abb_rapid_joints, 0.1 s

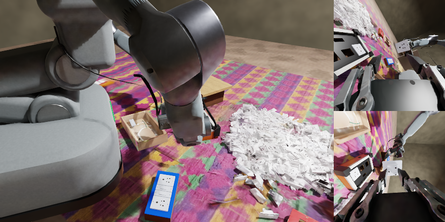R joints -29 31 -68 91 -63 5 43, 313 -51 242, 31 93 -18, -7 21 97, 31. L joints 53 -45 17 -70 -66 20 65, 332 76 214, 9 -99 -14, -48 -16 86, 70. Camera -5 -793 663, 28 81 -51, 95 -32 0
T_ROB_R: MoveAbsJ [-28.5,31.1,-68.0,90.8,-62.6,4.6,42.6], vmax, fine, tool0;
T_ROB_R: g_MoveTo 30.7;
T_ROB_L: MoveAbsJ [52.6,-44.5,17.3,-69.8,-66.2,19.9,65.4], vmax, fine, tool0;
T_ROB_L: g_MoveTo 70.0;

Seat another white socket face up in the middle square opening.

T_ROB_R: MoveAbsJ [-29.4,35.5,-67.1,87.2,-62.7,3.6,47.8], vmax, fine, tool0;
T_ROB_R: g_MoveTo 0.0;
T_ROB_L: MoveAbsJ [56.1,-43.5,15.5,-71.8,-70.9,21.2,64.9], vmax, fine, tool0;
T_ROB_L: g_MoveTo 70.2;
